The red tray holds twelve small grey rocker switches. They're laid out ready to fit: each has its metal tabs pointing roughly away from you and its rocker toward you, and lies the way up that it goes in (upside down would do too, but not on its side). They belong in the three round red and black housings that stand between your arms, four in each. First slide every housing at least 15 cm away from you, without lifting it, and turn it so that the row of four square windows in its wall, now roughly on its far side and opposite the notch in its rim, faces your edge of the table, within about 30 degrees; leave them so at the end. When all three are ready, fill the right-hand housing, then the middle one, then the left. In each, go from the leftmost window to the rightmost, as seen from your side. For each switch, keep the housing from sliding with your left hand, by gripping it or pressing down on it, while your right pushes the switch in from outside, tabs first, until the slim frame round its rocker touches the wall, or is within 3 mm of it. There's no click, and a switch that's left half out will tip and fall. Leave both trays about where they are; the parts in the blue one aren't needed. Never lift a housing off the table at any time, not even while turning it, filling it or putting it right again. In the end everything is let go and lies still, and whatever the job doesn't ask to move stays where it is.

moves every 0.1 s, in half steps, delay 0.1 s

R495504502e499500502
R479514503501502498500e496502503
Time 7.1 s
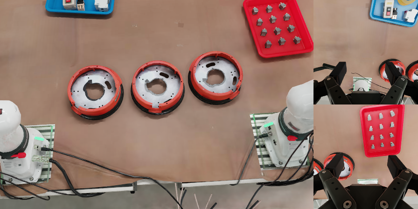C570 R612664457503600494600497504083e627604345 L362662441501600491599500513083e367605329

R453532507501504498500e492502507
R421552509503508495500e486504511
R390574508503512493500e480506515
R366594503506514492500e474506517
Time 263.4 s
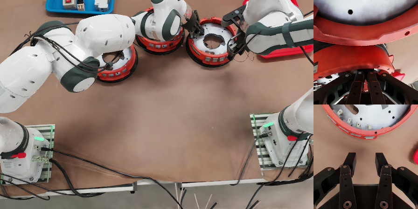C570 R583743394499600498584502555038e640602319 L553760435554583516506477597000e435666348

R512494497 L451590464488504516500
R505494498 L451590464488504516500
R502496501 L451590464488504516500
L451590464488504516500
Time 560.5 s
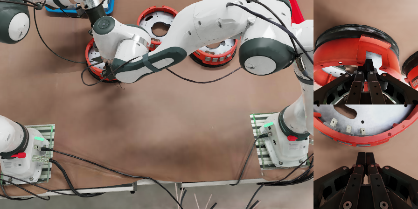C570 R462758374500600500594500534000e567637348 L447761417526586457583502555000e397627357

R483502517 L491568482
R482506516 L491568482
R482508514 L491568482
R482510516 L491568482
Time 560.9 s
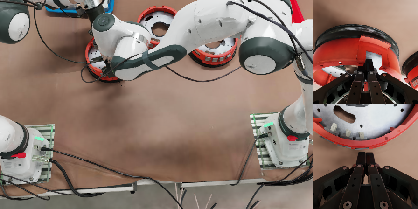C570 R462757375500600500594500534000e567637348 L447761417526586457583502555000e397627357

R481512511 L491568482
R482512509 L491568482
R483512508 L491568482
R484512506 L491568482
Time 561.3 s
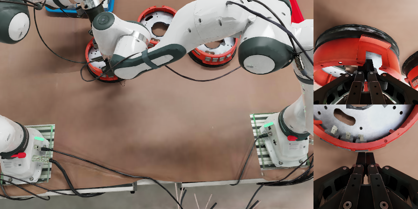C570 R462757376500600500594500534000e567638349 L447761417526586457583502555000e397627357

R484512506 L491568482
R484510506 L491568482
R489508504 L491568482
R493504501 L491568482
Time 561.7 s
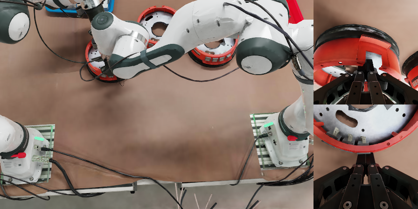C570 R460758376501600499594500535000e566639349 L447761417526586457583502555000e397627357

R496502503 L491568482
R496500503 L491568482
R498500504 L491568482
R498500504 L491568482
R498500504 L491568482
R498500504 L491568482
R498500504 L491568482
R498500504 L491568482
R498500504 L491568482
R498500504 L491568482
R498500504 L491568482
L491568482
L491568482
R503498493 L491568482
R507496481 L491568482
R512480475 L491568482
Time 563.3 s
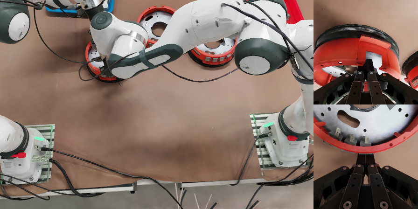C570 R459758376500600499594501535000e566640349 L447761417526586457583502555000e397627357

R518464466 L491568482
R540448461502500496514 L491568482
R561434456 L491568482
R592434455503502495511 L491568482
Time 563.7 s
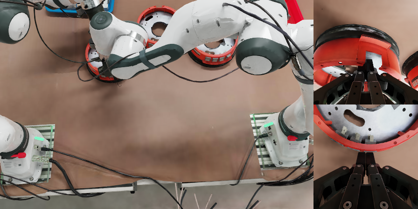C570 R458755374498600499593503536013e568637348 L447761417526586457583502555000e397627357

R616438455503502495500 L491568482
R624448457501504494500 L491568482
R632454458501504494508 L491568482
R635458457500504496508 L491568482
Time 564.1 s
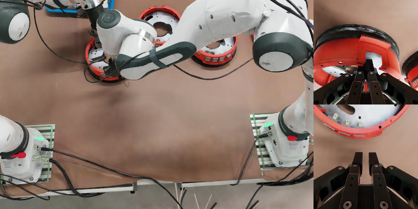C570 R469748371499600500593501538012e575627346 L447761417526586457583502555000e397627357

R628460458499506497507 L491568482
R631460456497506496508 L491568482
R631458456497506496508 L491568482
R627458456497504496508 L491568482
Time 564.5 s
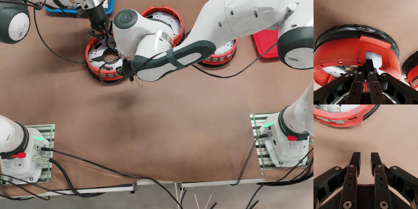C570 R484743369500600501593500537028e586617342 L447761417526586457583502555000e397627357

R617460458496504498506 L491568482
R605464461496502498506 L491568482
R592470464496502498506 L491568482
R577476468 L491568482
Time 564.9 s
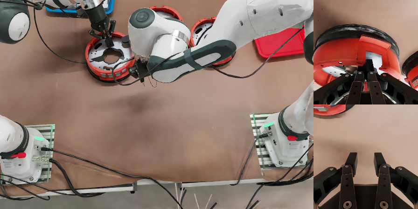C570 R493739367500600501593500536034e593612339 L447761417526586457583502555000e397627357

R567480470 L491568482
R560484471 L491568482
R555484473 L491568482
R552484474 L491568482
